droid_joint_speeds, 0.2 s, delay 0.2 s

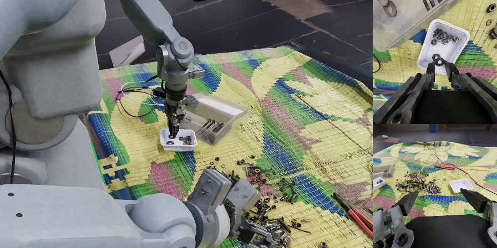R joints -121 49 42 115 33 -2 -7, 295 -318 234, 77 24 -59, 29 -96 -2, 101. L joints 7 -45 78 -89 -135 22 -50, 319 212 68, -8 2 -100, 6 -100 -2, 22. Camera -22 -692 809, 32 74 -59, 92 -40 0

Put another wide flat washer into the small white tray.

[0.00, 0.00, 0.00, 0.00, 0.00, 0.00, 0.00, 0.00, 0.01, -0.02, 0.01, 0.03, 0.02, 0.00, 0.00, 0.65]
